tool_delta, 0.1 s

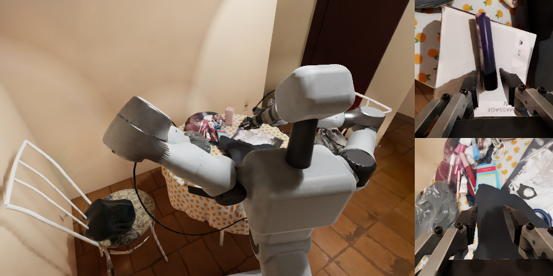R 191 662 1009, -46 70 54, 87 47 14, 37. L -19 734 726, 31 88 36, 95 -32 -4, 27. Camera 821, 0 59 81, 100 1 0

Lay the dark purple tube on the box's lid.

R503487518499498504499 L498498494500499499502
